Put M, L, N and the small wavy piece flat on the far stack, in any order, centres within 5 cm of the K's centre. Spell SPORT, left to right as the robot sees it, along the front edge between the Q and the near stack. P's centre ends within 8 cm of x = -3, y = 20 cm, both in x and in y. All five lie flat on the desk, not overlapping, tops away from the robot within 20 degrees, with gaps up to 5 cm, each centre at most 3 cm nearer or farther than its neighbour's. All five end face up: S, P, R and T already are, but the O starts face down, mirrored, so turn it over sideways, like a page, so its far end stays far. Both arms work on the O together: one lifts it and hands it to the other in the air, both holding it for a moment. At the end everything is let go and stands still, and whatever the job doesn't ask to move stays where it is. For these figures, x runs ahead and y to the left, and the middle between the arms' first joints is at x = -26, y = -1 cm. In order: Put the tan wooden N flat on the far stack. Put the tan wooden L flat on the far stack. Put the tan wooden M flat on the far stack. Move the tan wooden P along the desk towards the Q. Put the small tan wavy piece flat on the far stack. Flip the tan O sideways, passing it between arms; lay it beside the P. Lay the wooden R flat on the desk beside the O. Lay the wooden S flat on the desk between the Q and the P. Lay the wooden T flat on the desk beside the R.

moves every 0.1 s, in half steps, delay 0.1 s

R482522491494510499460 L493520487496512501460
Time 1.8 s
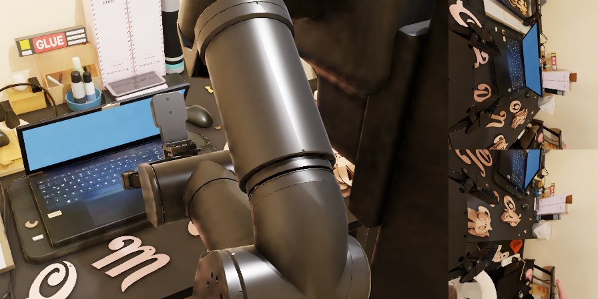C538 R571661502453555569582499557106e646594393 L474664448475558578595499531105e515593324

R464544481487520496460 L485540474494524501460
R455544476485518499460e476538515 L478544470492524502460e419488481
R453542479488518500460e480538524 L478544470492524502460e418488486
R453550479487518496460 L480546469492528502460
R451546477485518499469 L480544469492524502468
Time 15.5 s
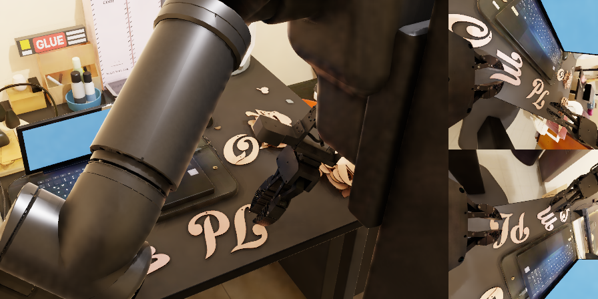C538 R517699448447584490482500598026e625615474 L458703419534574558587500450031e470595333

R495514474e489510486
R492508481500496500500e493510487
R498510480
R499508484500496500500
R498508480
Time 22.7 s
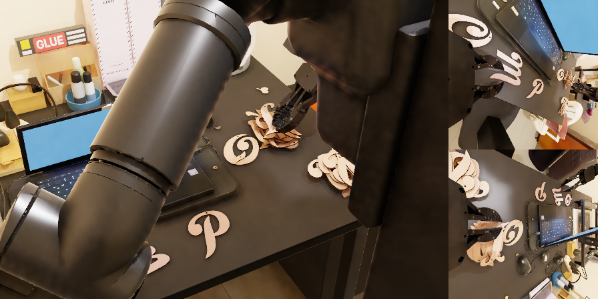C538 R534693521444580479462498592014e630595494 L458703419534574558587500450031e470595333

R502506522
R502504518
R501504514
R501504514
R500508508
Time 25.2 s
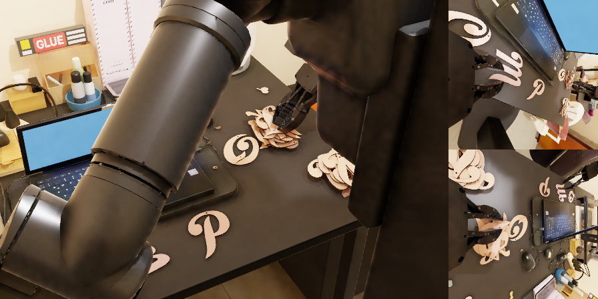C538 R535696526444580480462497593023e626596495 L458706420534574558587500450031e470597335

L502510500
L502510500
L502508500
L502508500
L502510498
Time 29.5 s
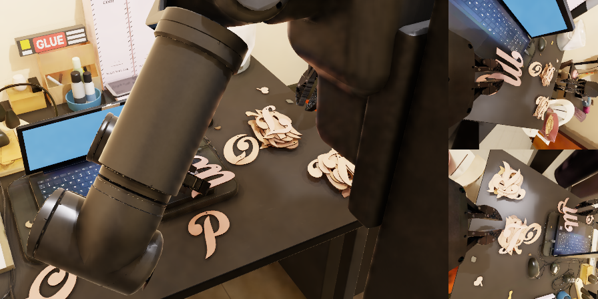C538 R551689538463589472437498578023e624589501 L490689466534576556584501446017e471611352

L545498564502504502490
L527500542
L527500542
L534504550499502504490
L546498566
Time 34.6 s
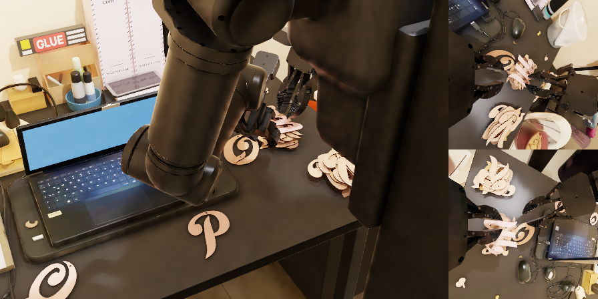C538 R537689529470592476435499576023e619590501 L524692508521579558593503462031e487625396

R453500468504496497500 L470510430494474499500
R453500470506496497500 L472508432496476499500
R453500468505498495500 L470510430496476499500e511500431
R451498469503498495500 L470512430496476499500e509498433
R456504472503496495500e466518492 L467510433496474499500
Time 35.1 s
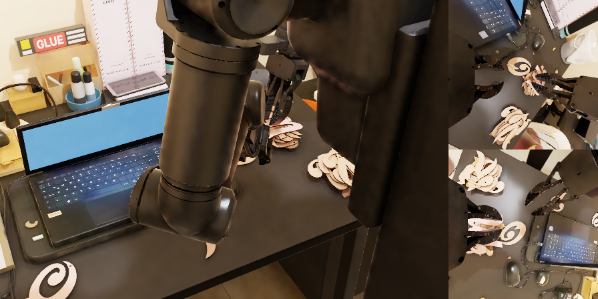C538 R526689521474594478433499575023e612592501 L516694491509581558599501484031e493626379

R460510475503496495500e465522488 L470508430496474499500
R462516471502498498500 L472510432496476499500
R466524474 L473510434495476497500
R471530477502500498500 L470510432496474499500
R477532478501500496500 L474508438496476499500e514484446
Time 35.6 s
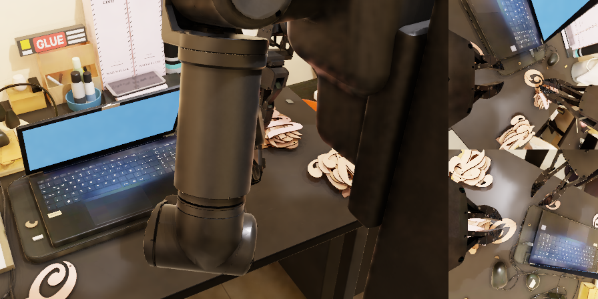C538 R516693516477595480431499573023e603596499 L508696475496583555600500506031e499624365

R485522485 L486506460498486498500e498488468
R490522492 L482510471498492500500
R493526493502500498500 L484514472498492500500
R494526489 L486518470498492500500
R494520489 L489516476498494500500e484492481
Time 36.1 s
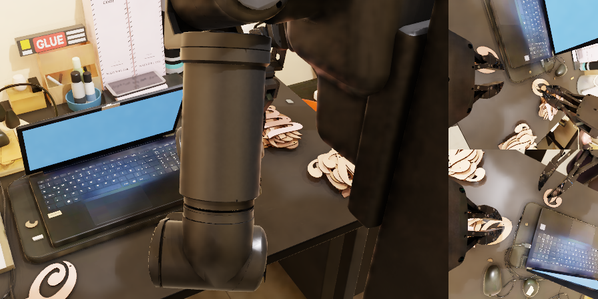C538 R513698513479596481431500572023e598598497 L505699467492584554599499516031e500621357

R497518494 L489514478e479492486
R497516494 L491512483500498502500
R497514494 L495510487
R497514494 L495512483498496500500
R496514493 L491510485
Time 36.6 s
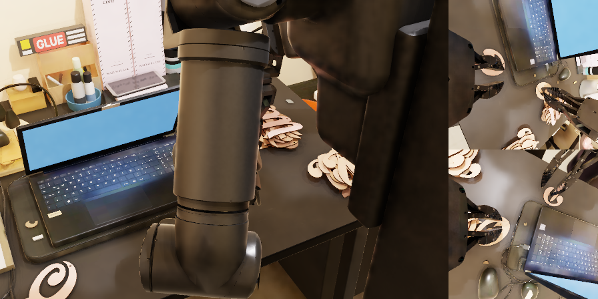C538 R511701513479596481431500572023e595599496 L504702462491584553598499519031e498620354

R498512492 L489508488e486496492
R501508496 L494506491e485496497
R502506498 L497504494
R502504498
R501504496
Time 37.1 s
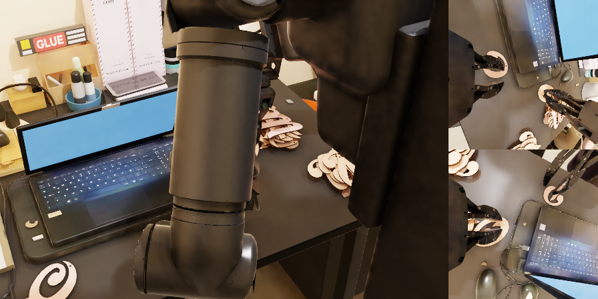C538 R511702512479596481431500572023e594600496 L503703461490585552598499520031e497619352

R501504496
hold
hold
hold
L498506500
L496512501498498500500
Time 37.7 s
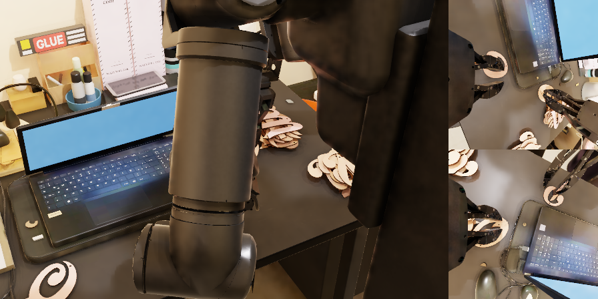C538 R511702512479596481431500572023e594600495 L502703461490585552598500520031e497619353

L496512501
L496510501
L494512501
L496512501500498500500
L496510501
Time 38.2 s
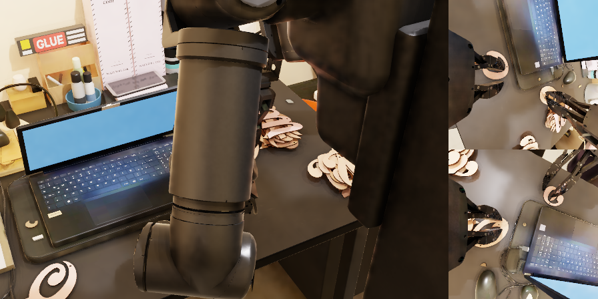C538 R511703512479596481431500572023e594600495 L501706461489585551598500521031e497620354

L498506502e486500503
L498506502e482500503
L498506502
L500506500
L500500500
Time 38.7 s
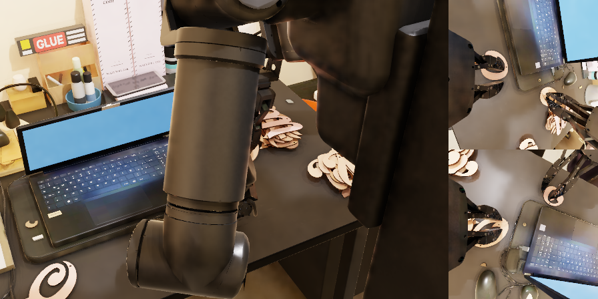C538 R511703512479596481431500572023e594600495 L501707462489585552598500522031e495620354

L500500500
hold
hold
L500500500500500500469
L500500500500500500469
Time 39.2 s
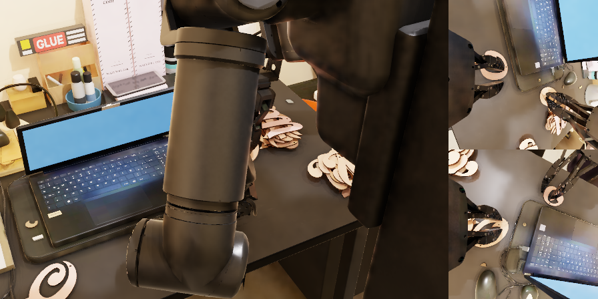C538 R511703512479596481431500572023e594600495 L501707462489585552598500521024e495620355

L500502498500500500477
L500502498500500500481
L500500500500500500481
L502500500500500500481
L500482498
L500464498
L499470504
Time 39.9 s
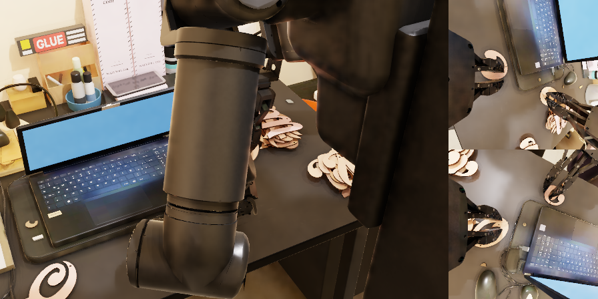C538 R511703512479596481431500572023e594600495 L501704461489585551598500521020e495620354

L497488505
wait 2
R498504498
R495510497
R497512494502502498500
R497514494
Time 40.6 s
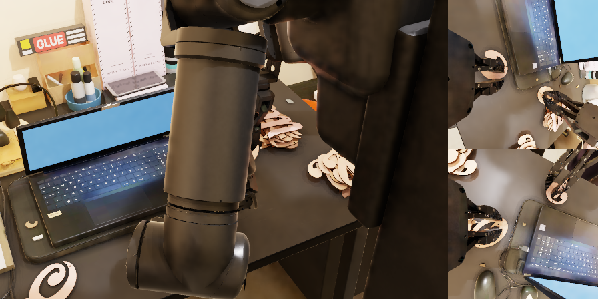C538 R511704511480596481432500573023e593601495 L501703462489585552598500521020e495620354

R497514494
R497512494
R500510498
R498506498
R500506500
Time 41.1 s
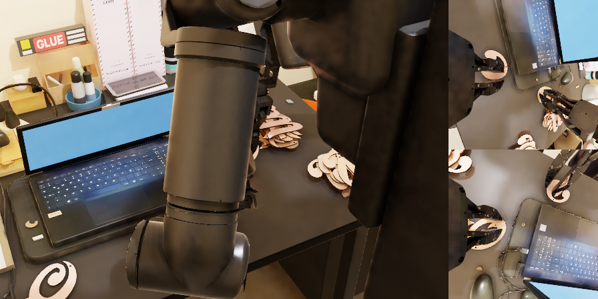C538 R510706511480596482432500573023e591602494 L501703462489585552598500521020e495620354

R500506500
R500508500
R500508500
R500500500
R500500500
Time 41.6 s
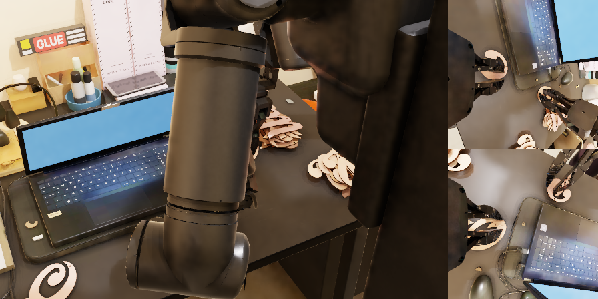C538 R510707511480596482432500573024e591602493 L501703462489585552598500521020e495620354

hold
hold
R500502500500500500476
R500502500500500500476
R502502502500500500484
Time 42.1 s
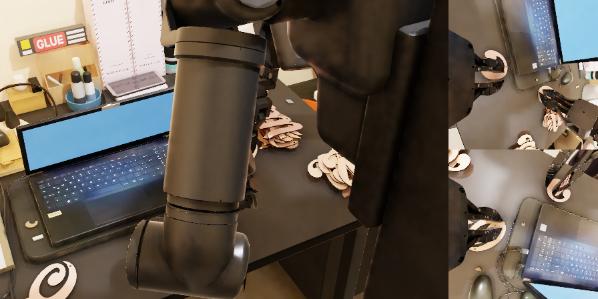C538 R510707510480596481432500573012e591602494 L501703462489585552598500521020e495620354

R502500502500500500489
R502500502500500500489
R502500502500500500489
R502470502
R502440500
R492450502
R486474503
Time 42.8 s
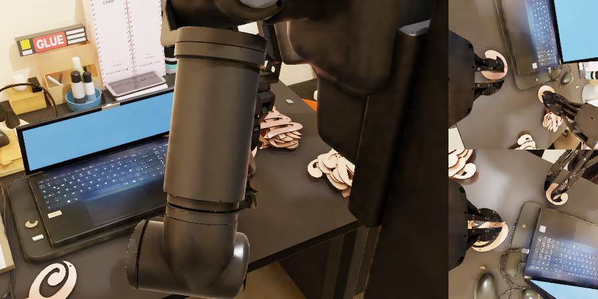C538 R510701511480596482432500573012e594600495 L501703462489585552598500521020e495620354

R496494499
R496494499
R496494501
R496494501
R496496501
R496496501
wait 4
R513484516500504500490 L477496484500494500490
R529468531500508502490 L451492467500488500490
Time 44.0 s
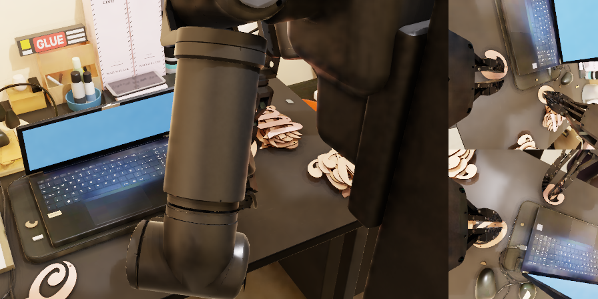C538 R510699511480596481432500573012e597599497 L500702461488585552597499523020e495619352

R539460545500510502490 L437492457498484502490
R541466545499514504490 L437498457498480502490
R539472545499518506490 L437502457500476502490
R536484540501518504490 L450506461498478502490
R540496539499522504490 L454516464498488500490
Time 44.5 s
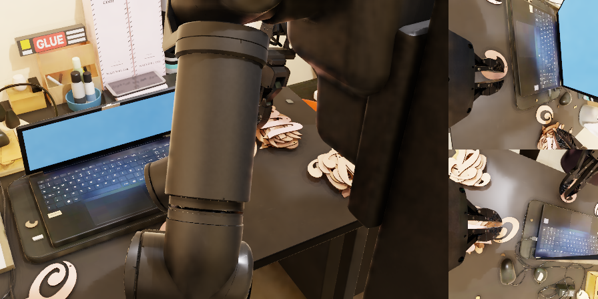C538 R520691522474595484442498581012e607596499 L484702451477584548592502539020e495615345

R545500542498528509490 L455522468
R539504533499520504490 L464520472
R534508526498512502490 L489516486
R525510524498510502490 L502514498
R535514534500512500490 L502514498
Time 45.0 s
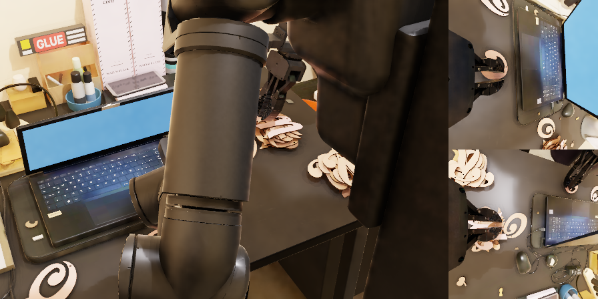C538 R527691530468594487455497589012e614596499 L478705447477585548591502541020e494613343

R522510518500506500490 L502508500
R517510513 L504504499500502500514
R517514513 L502502500500502500510
R519514515 L502502498500502500508
R519514513
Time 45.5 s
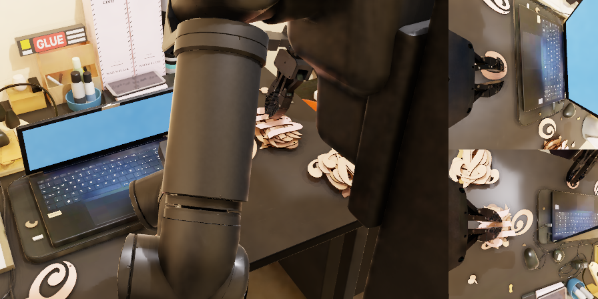C538 R531693534467594488457497590012e616596498 L478706447478585549591501541028e494613343

R516512509
R514510508
R511514504
R509518502
R506514499500502500514
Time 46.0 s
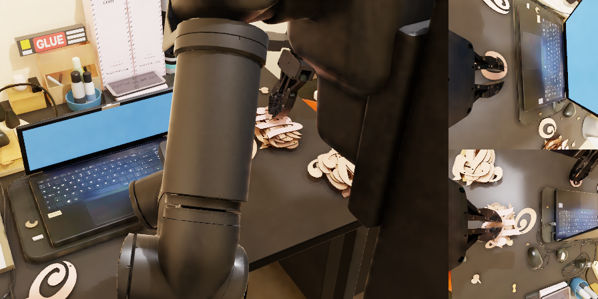C538 R533695536467594488457497590012e616596498 L478706447478585549591501540028e494613343

R504508497500502500510
R504506497500500500508
R504504499
R504504499
R504504501
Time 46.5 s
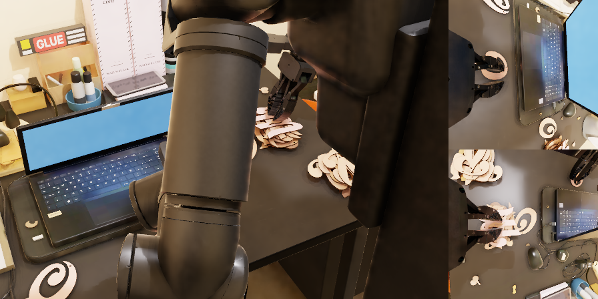C538 R533695536466593488458497590020e616596498 L478706447478585548592501540028e494613343

R504504501
hold
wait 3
R487486486498510502518 L499472504502498489500
R472472473497520505518 L498442509506498478500
R453476456496526511514 L491428516512498469540
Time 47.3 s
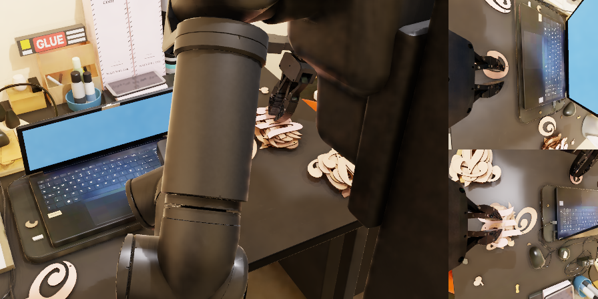C538 R532694534465593490465497594033e617598497 L479701447484585549591493540028e493612342

R448490451496530513506 L489436514512500465540
R450500445496532511500 L488450511512498465540
R446498443496534511500 L488458513513498465540
R444496444494534511500 L492464510511498463540
R444496444494532513500 L487464507509498464530
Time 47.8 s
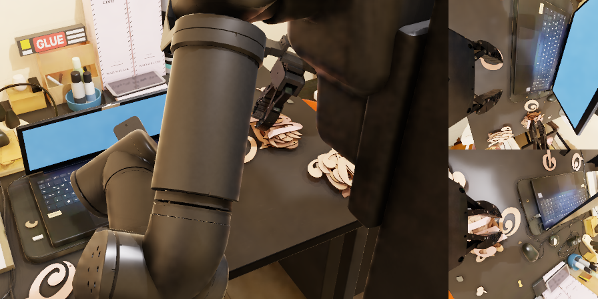C538 R519693523455589501495496600038e617605489 L479689450513580558583460538089e487610340

R447506447494532513500 L488460511511498463516
R454516450494528511500 L488464511510498467506
R472514463495518505500 L489476508506498478500
R480518473496510503500 L493482507505498485500
R483522485498506502500 L499482506506500487500
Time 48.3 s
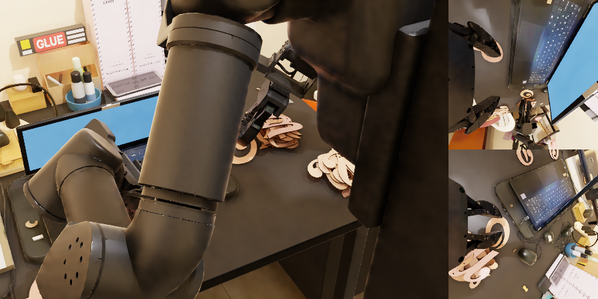C538 R510695514449586509515499599038e613614479 L478682452531571564570438535106e482609341

R484526483498504502500 L497484505504500489500
R487522488 L497486505504498489500
R489518488498504502500 L497488505504498491500
R492514489e490512482 L499490504503500493500
R494512489 L499488506503500493500
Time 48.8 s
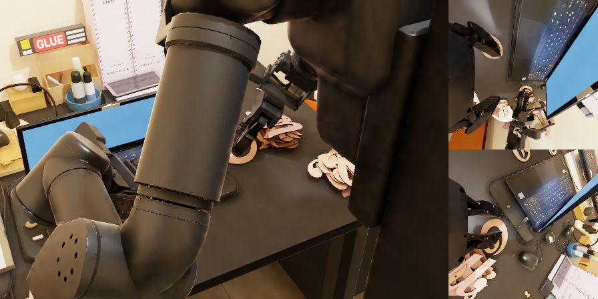C538 R507701511449585510518499598038e610617475 L477681452536567565566432533106e480609342

R490510490498502500500 L499488506503500493500
R490510492 L499488504503500493500
R493510493500504502500 L499490504503500493500
R495506497 L499492504
R499502496 L501494504
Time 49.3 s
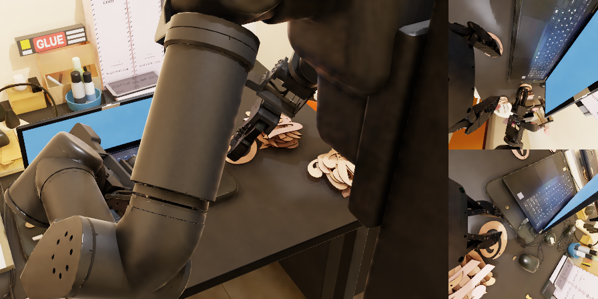C538 R506703509448585511520500598038e609619473 L477679452539565566563429532106e479609343

L501494504
L501494504
L501494504
L501496504
hold
hold
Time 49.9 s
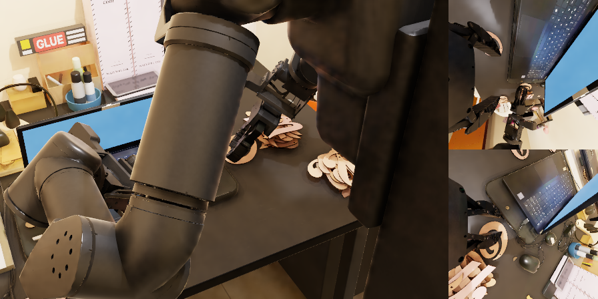C538 R506703510448585511520500598038e609619472 L477679453539564566562429532106e478609343

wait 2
R500506500
R498512502
R498512502
R498512500
R496512503
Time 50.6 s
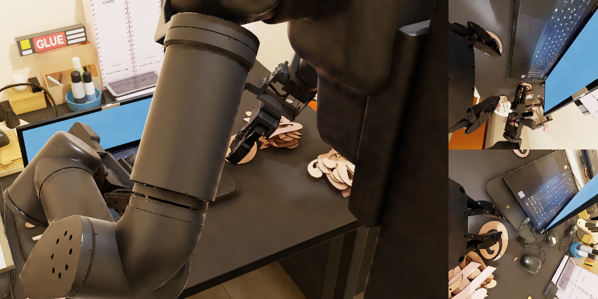C538 R506705510448585511521500598038e608619472 L477679453539564566562429532105e478609343

R498510502
R498508500
R496504501
R498506500
R498504500
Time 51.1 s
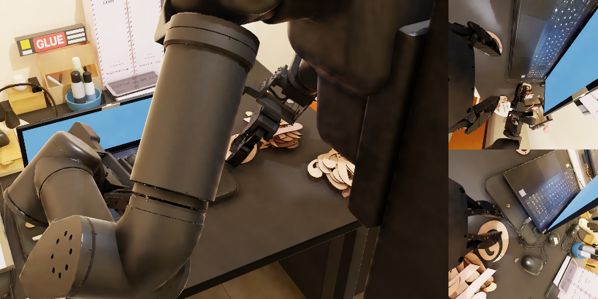C538 R506707510448585511521500598038e607619472 L477679453539564566562429532105e478609343

R498506500
R500508500
R502510498
R500500500
R500500500500500500500
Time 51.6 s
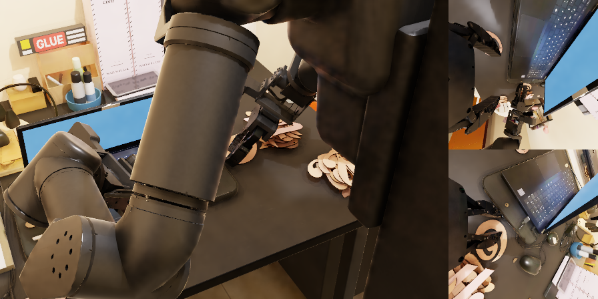C538 R505707511447584511521500598038e607619472 L477679453539564566562429532105e478609343

hold
hold
R502502500500500500461
R502502500500500500461
R502502500500500500471
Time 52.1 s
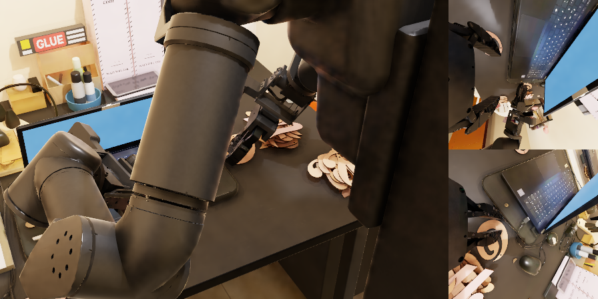C538 R505707511447584511521500598027e607619472 L477679453539564566562429532105e478609343

R502502500500500500473
R502502500500500500473
R502502500500500500473
R504480471
R507458442
R497464452
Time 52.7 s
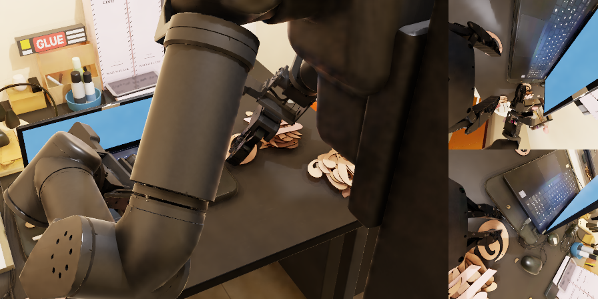C538 R507704506448585512521499598027e609619471 L477679453539564566562429532105e478609343

R493480483
R498494502
R496494503
R494494501
R494494501
R496496501
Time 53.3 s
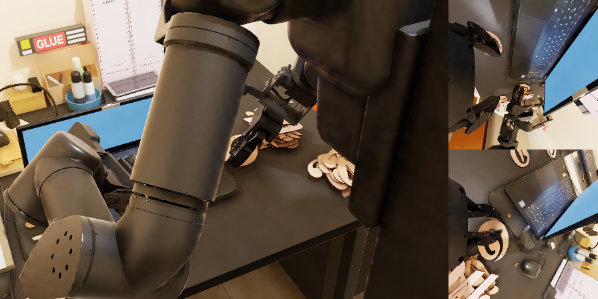C538 R506702503447584511521500598027e611620469 L477679453539564566562429532105e478609343

R496496501
hold
hold
R503470495 L506494509501500494500
R506442489 L512488518504500487500
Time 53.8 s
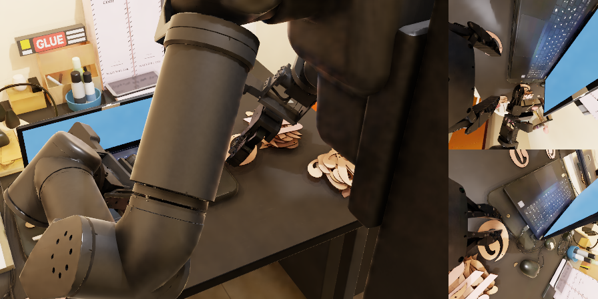C538 R506700503448584511521500598027e612620469 L478678453540563566561427532105e478609344

R506426487 L512486522505500485500
R504454491 L509492515504500489500
R504464489496496513490 L512488520504500487500
R511462484491494526490 L520482529506500480500
R517460482488494533490 L521480537508500476500
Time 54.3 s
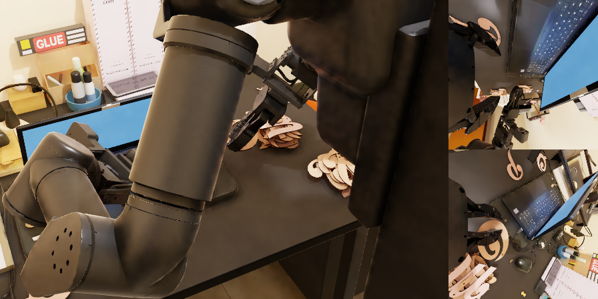C538 R506686500439579508518504598027e619619468 L481675459548554569551419529105e477612348

R519464480488494533490 L521480535507500474500
R518468478488492533490 L521478535508500476500
R518468478488492535490 L521480535508500476500
R519470480488492533490 L523480536508500476500
R520472478486492533490 L521480537508500476500
